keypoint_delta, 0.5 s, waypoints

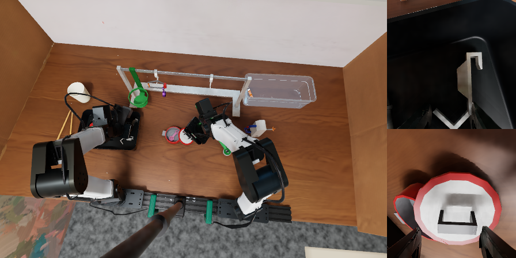R -12 817 272, -51 85 8, 69 47 -56, 46. L -293 853 323, 19 87 46, 95 -4 -31, 29. Camera 871, 1 94 34, 100 -1 0

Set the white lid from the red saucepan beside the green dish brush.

R494513501504502507509503498 L501500500472501509527499491
